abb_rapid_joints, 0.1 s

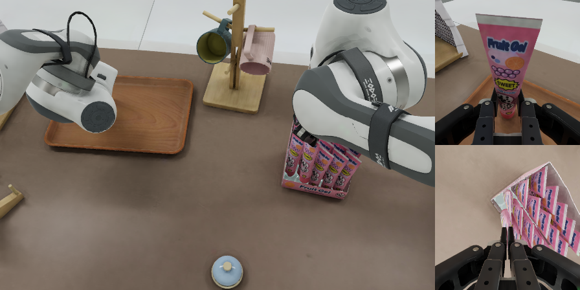R joints 65 3 -37 -113 -1 117 -17, 499 -133 185, 4 0 -100, 74 -67 3, 5. L joints -8 23 1 -115 114 148 -137, 722 472 59, 73 47 -50, 55 -84 0, 27. Camera 2 2 851, 57 7 -82, 12 -99 -1
T_ROB_R: MoveAbsJ [65.5,2.8,-36.6,-112.7,-1.0,117.3,-17.0], vmax, fine, tool0;
T_ROB_R: g_MoveTo 4.5;
T_ROB_L: MoveAbsJ [-8.2,23.0,0.8,-114.8,114.0,148.1,-137.4], vmax, fine, tool0;
T_ROB_L: g_MoveTo 27.2;

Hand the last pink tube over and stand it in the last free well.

T_ROB_R: MoveAbsJ [65.5,2.5,-36.6,-112.0,-1.1,114.8,-17.0], vmax, fine, tool0;
T_ROB_R: g_MoveTo 0.0;
T_ROB_L: g_MoveTo 0.0;
